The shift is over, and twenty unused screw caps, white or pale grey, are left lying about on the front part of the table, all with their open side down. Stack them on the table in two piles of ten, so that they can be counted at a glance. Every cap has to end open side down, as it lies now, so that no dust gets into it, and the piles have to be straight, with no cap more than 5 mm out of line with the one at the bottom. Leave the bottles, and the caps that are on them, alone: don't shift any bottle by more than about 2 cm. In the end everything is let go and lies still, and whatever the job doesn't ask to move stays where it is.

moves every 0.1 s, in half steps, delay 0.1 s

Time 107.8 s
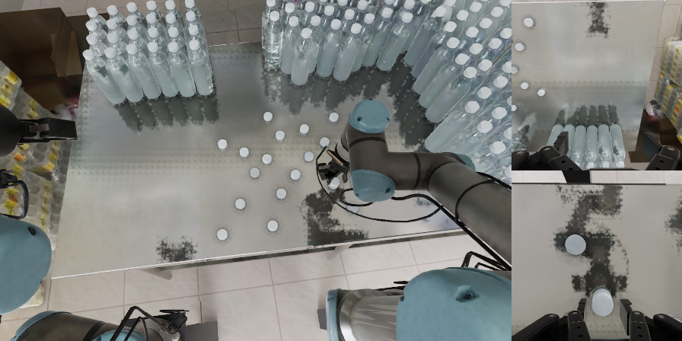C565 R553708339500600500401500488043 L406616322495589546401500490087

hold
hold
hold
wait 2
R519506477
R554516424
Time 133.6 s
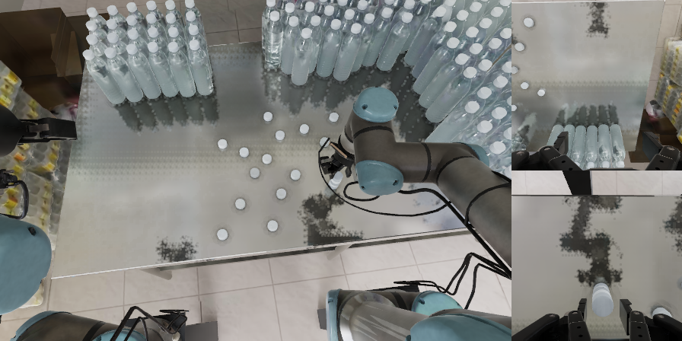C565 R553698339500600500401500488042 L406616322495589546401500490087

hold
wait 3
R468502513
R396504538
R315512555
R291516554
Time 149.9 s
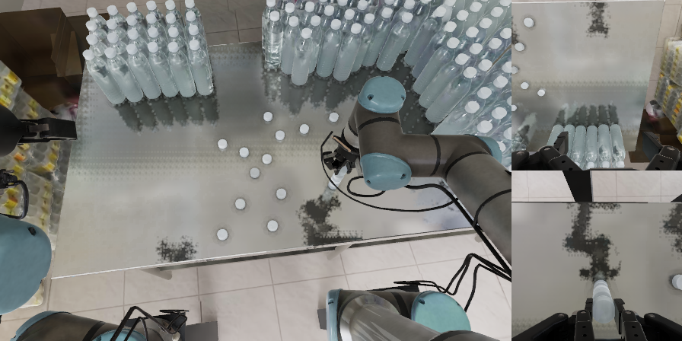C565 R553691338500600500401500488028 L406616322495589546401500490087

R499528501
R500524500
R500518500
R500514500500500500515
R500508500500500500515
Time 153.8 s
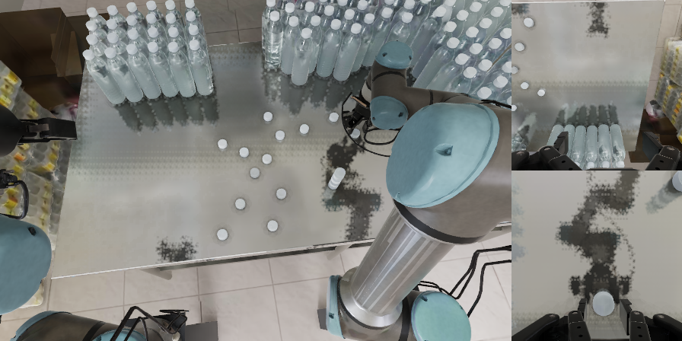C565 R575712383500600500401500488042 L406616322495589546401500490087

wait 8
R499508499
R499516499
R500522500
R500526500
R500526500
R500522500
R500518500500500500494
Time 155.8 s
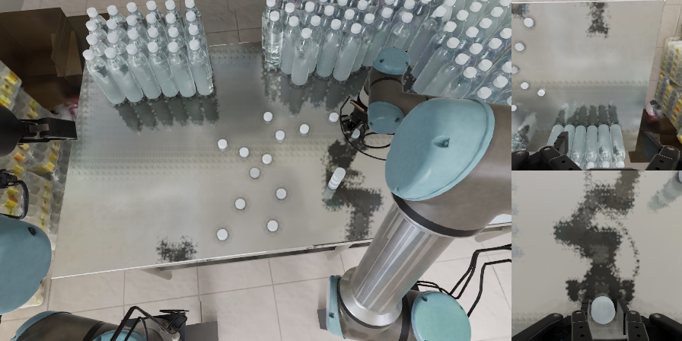C565 R575716383500600500401500488032 L406616322495589546401500490087

R501468501500500500488
R501466501500500500488
R501472501500500500488
R501482501
R501490501
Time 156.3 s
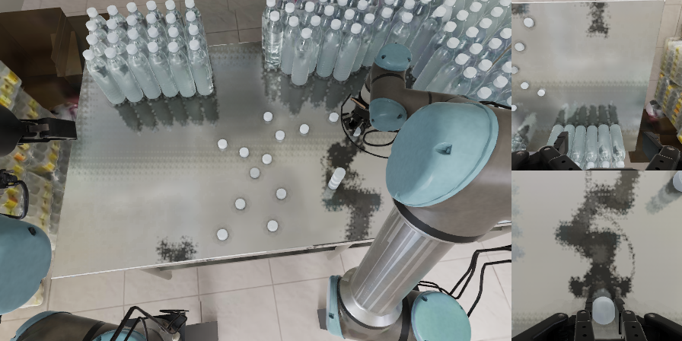C565 R575713382500600500401500488028 L406616322495589546401500490087

R500494503
R500496503
R500496503
hold
hold
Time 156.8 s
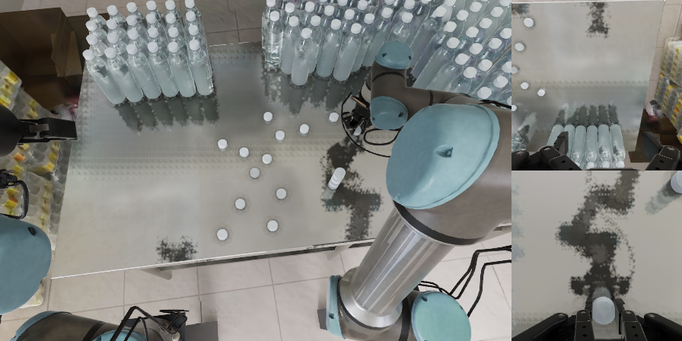C565 R575712383500600500401500488028 L406616322495589546401500490087

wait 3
R494492489
R474464461
R447430417
R419398368
R400378322
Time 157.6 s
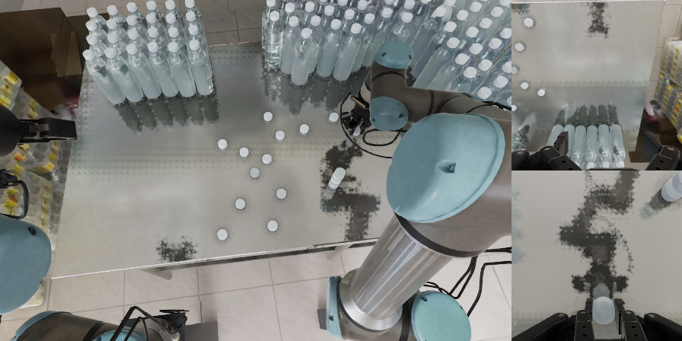C565 R572708379500600500401500488028 L406616322495589546401500490087

R392374289
R417406330
R426422327
R438440342
R452456366
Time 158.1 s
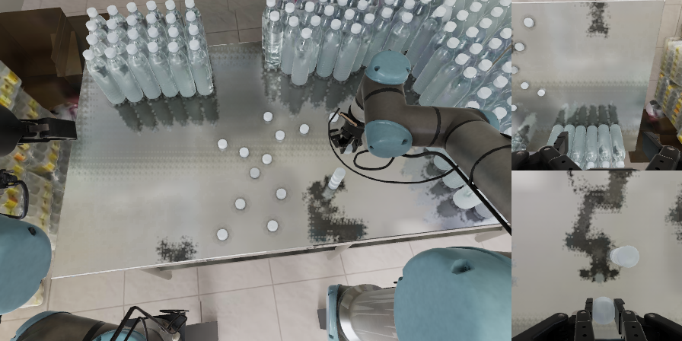C565 R558691353500600500401500488028 L406616322495589546401500490087

R466472403
R479486438
R490494468
R494498483
R498500493
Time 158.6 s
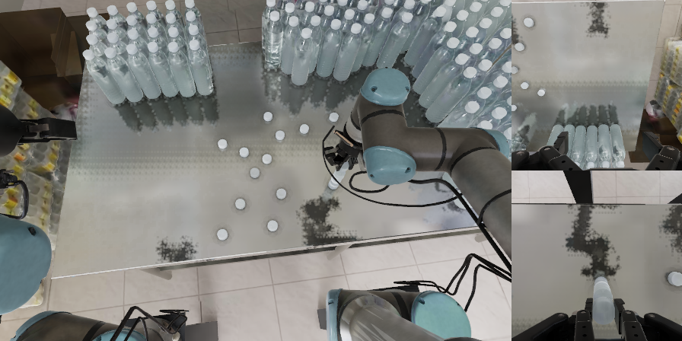C565 R553686339500600500401500488028 L406616322495589546401500490087

hold
R501502504
R503502506
R503502506
R503500506
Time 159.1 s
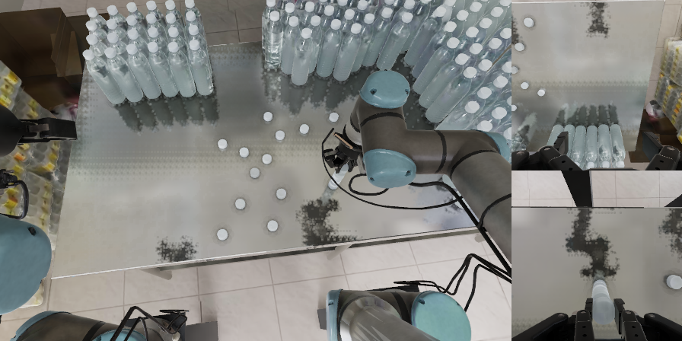C565 R553687338500600500401500488028 L406616322495589546401500490087

R503500506
R501498504
hold
hold
hold
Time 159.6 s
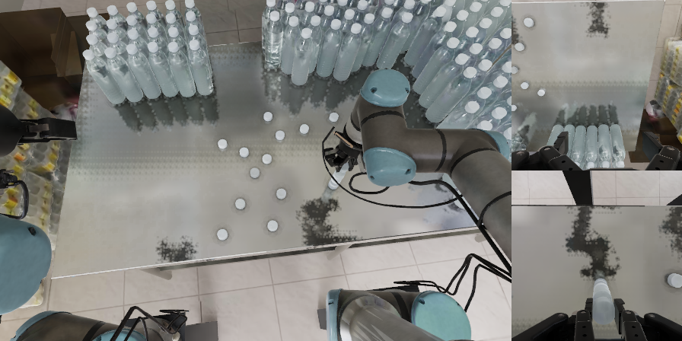C565 R553687339500600500401500488028 L406616322495589546401500490087

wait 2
R500510497
R500520497
R500530497
R500530497
R499530499
R499528499
R499524499
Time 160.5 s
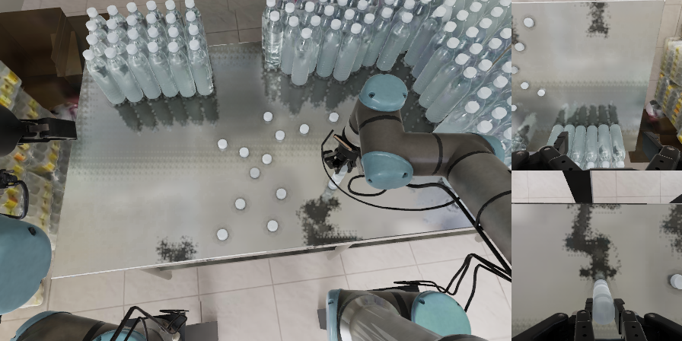C565 R553690338500600500401500488028 L406616322495589546401500490087

R499520499
R499514499500500500515
R499510499500500500515
R499496499500500500515
R499482499500500500515
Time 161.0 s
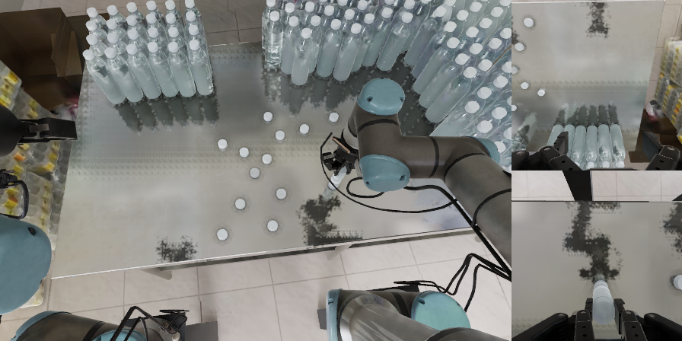C565 R553692338500600500401500488029 L406616322495589546401500490087

R500468497500500500512
R500458500
R500458500
R500468500
R500478500
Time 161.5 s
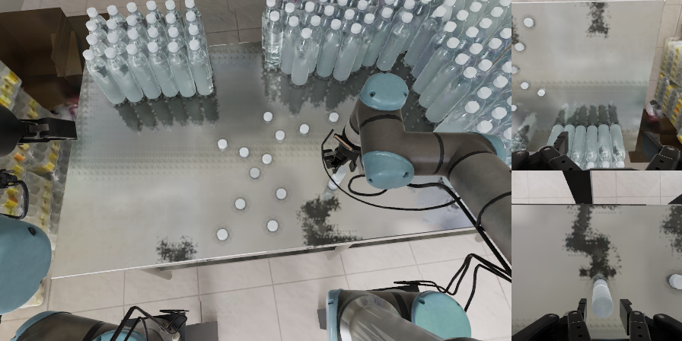C565 R553688338500600500401500488043 L406616322495589546401500490087

R500488500
R500494500
hold
hold
hold
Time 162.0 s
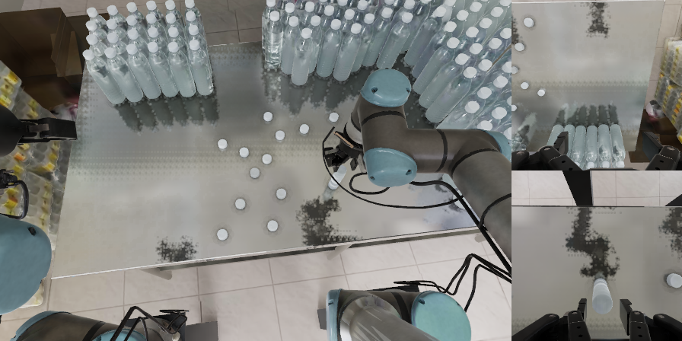C565 R553686338500600500401500488043 L406616322495589546401500490087

hold
R497502511
R491506544
R479518591
R462536642
R445562686
R427592713
R414620723
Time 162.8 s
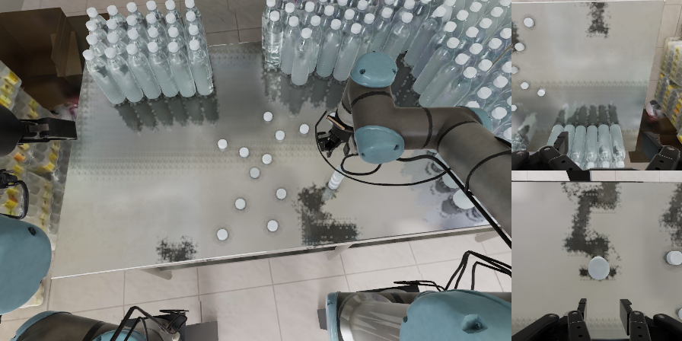C565 R549689353500600500401500488043 L406616322495589546401500490087

R429602671
R427614655
R432610630
R442596603
R459572571
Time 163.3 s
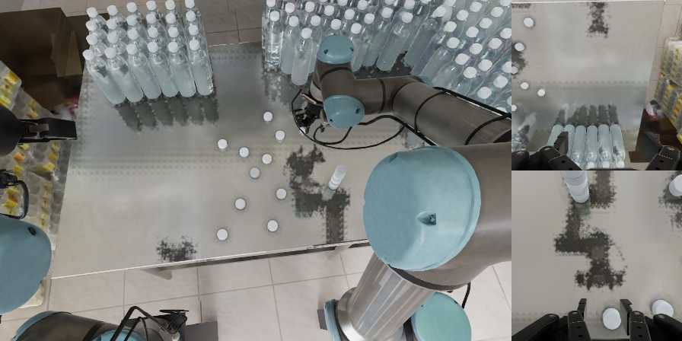C565 R538705380500600500401500488043 L406616322495589546401500490087

R474546541
R486526523
R493514510
R496508504
R499504501
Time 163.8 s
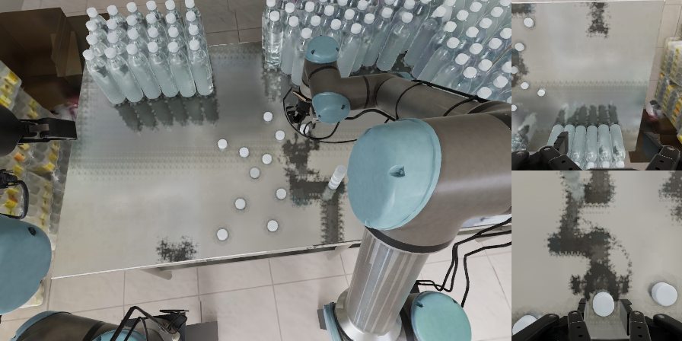C565 R534711387500600500401500488043 L406616322495589546401500490087

hold
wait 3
R500508500
R500514500
R500520500
R500524497
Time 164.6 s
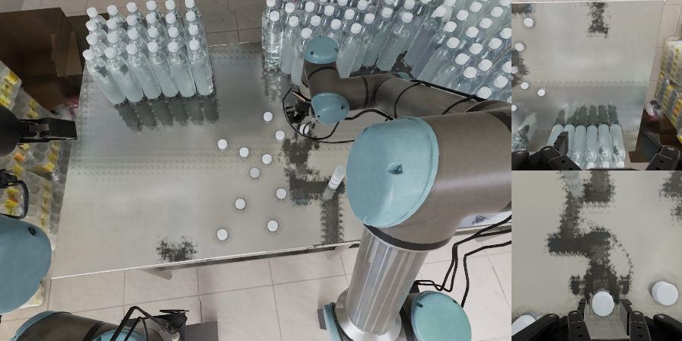C565 R534713388500600500401500488043 L406616322495589546401500490087

R500524497
R500520497
R500518497500500500494
R501514499500500500494
R501510499500500500473
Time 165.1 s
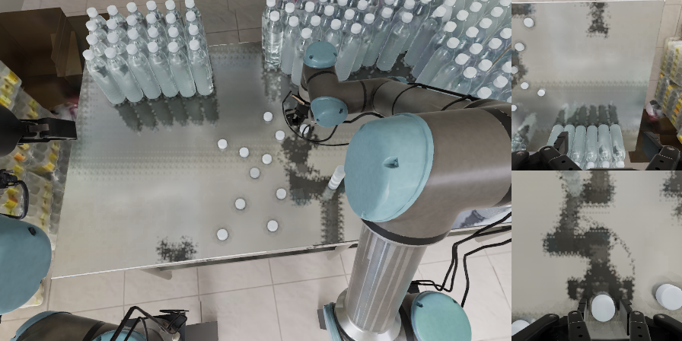C565 R534716387500600500401500488043 L406616322495589546401500490087

R501508499500500500473
R501494499499500501476
R501480499497500500478
R501466499497500500488
R500464500500500500488
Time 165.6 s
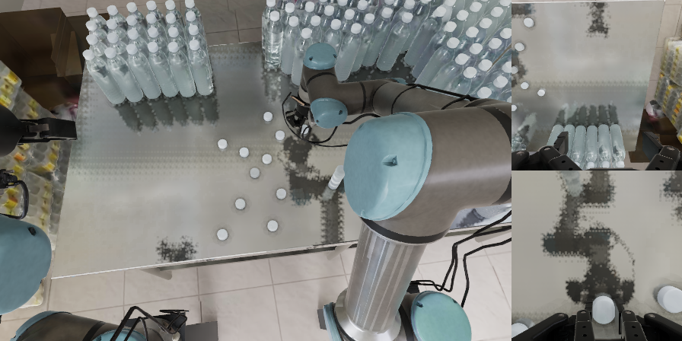C565 R534716387500600500401500488028 L406616322495589546401500490087

R500470503500500500488
R500480503
R500488503
R500492500
R500494500
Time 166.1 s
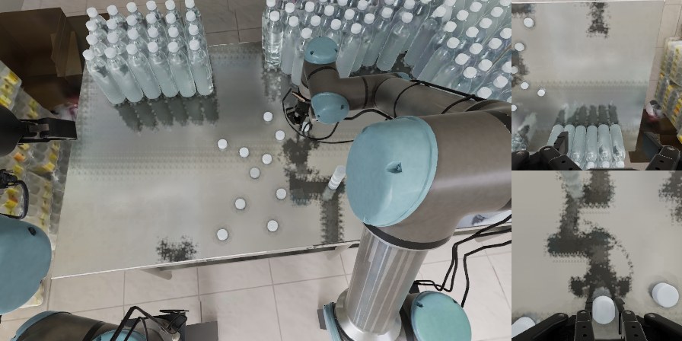C565 R534713387500600499401500488028 L406616322495589546401500490087

R500496500
hold
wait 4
R506490491
R522462466
R541426426
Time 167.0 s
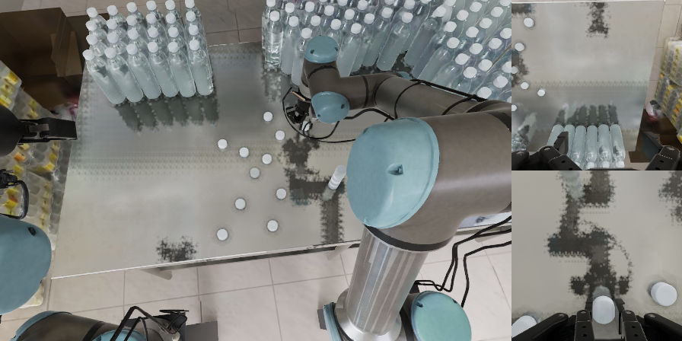C565 R534711387500600500401500488028 L406616322495589546401500490087

R565392379
R580370332
R586366297
R568400332
R564416322
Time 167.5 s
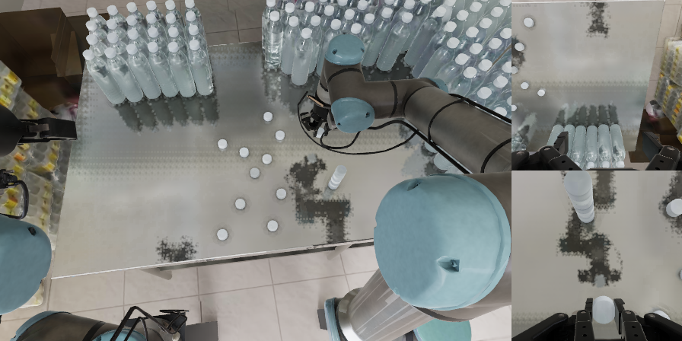C565 R543695369500600500401500488028 L406616322495589546401500490087

R556436325
R549450332
R538466358
R526480402
R515490439
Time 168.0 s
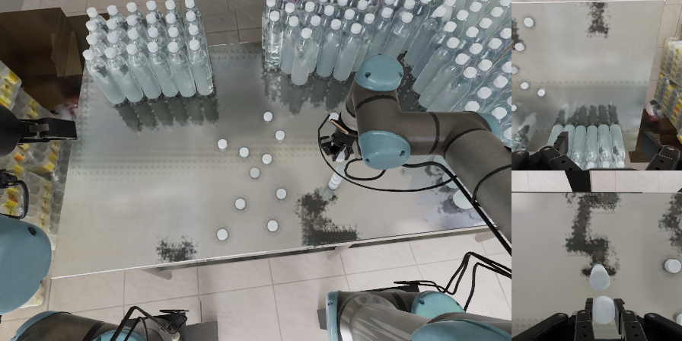C565 R551685344500600500401500488028 L406616322495589546401500490087

R507496467
R504500484
R501502493
R501502496
hold
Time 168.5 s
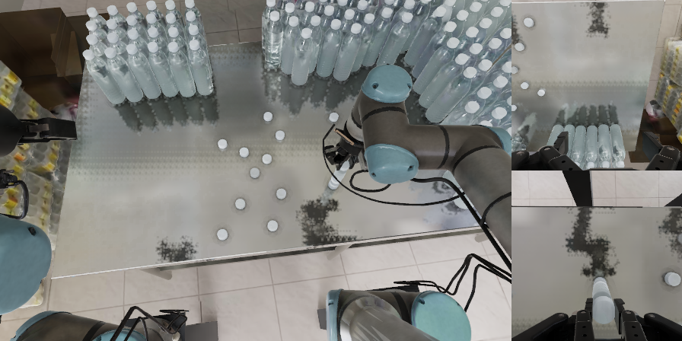C565 R553684339500600500401500488028 L406616322495589546401500490087

hold
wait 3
R499510501
R499518501
R500522503
R499524501
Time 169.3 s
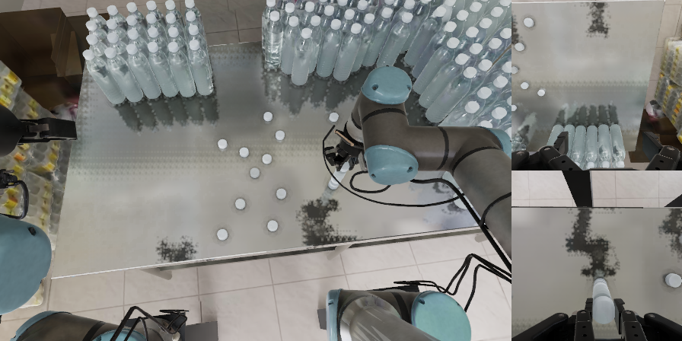C565 R553685338500600500401500488028 L406616322495589546401500490087

R500524500
R500522500
R500518500
R500512500500500500515
R500508500500500500515
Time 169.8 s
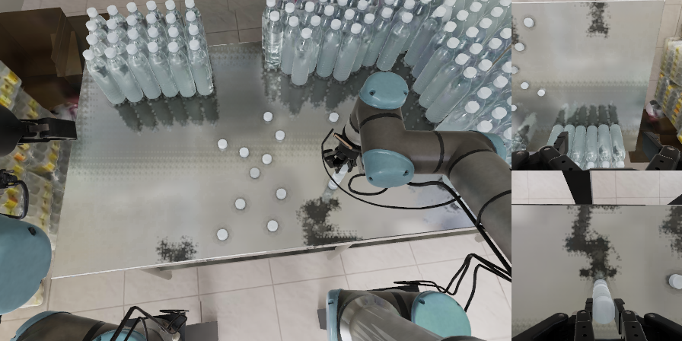C565 R553689338500600500401500488028 L406616322495589546401500490087

R500492500500500500515
R500478500500500500515
R500466500500500500512
R500456503
R500460503
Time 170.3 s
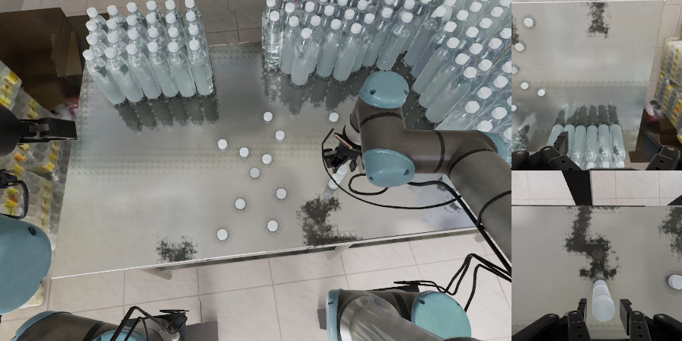C565 R553687338500600499401500488043 L406616322495589546401500490087

R500470503
R500480503
R500488503
R499494501
hold
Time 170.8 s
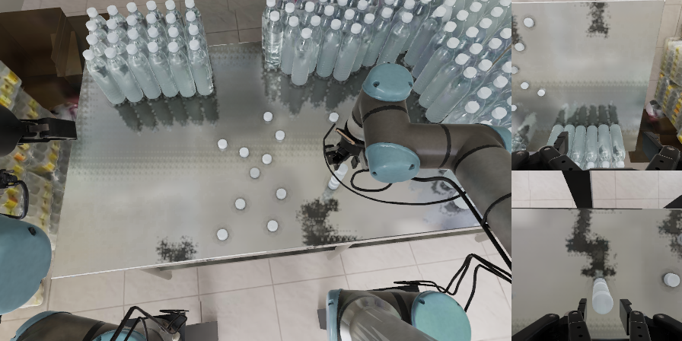C565 R553683338500600499401500488042 L406616322495589546401500490087

hold
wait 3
R502502513
R505508552
R510520607
R515538671
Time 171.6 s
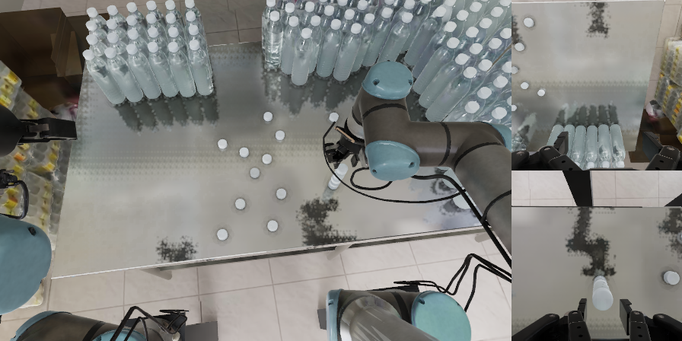C565 R553683340500600500401500488042 L406616322495589546401500490087

R523566726
R528600761
R524588710
R526612712
R525628698
